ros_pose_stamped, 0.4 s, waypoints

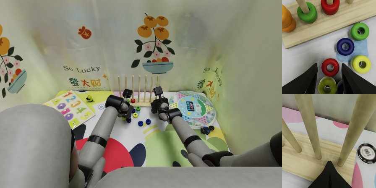R 630 -25 23, 79 30 -54, 35 -94 0, 0. L 547 138 31, 47 -15 -87, -32 -95 -1, 36. Base. Camera 67 60 667, 70 0 -71, 0 -100 1
right_pose: {position: {x: 0.6297, y: -0.0254, z: 0.0225}, orientation: {x: -0.863, y: -0.157, z: -0.473, w: 0.085}}
right_gripper: {position: 0.0000}
left_pose: {position: {x: 0.5473, y: 0.1378, z: 0.0307}, orientation: {x: 0.954, y: -0.157, z: 0.254, w: 0.036}}
left_gripper: {position: 0.0360}
base: {forward: 0.0000, left: 0.0000, turn_left: 0.000}

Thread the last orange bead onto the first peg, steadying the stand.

right_pose: {position: {x: 0.6326, y: -0.0246, z: 0.0284}, orientation: {x: -0.860, y: -0.157, z: -0.478, w: 0.086}}
left_pose: {position: {x: 0.5473, y: 0.1381, z: 0.0169}, orientation: {x: 0.955, y: -0.156, z: 0.252, w: 0.036}}
left_gripper: {position: 0.0352}
base: {forward: -0.0004, left: 0.0003, turn_left: 0.000}
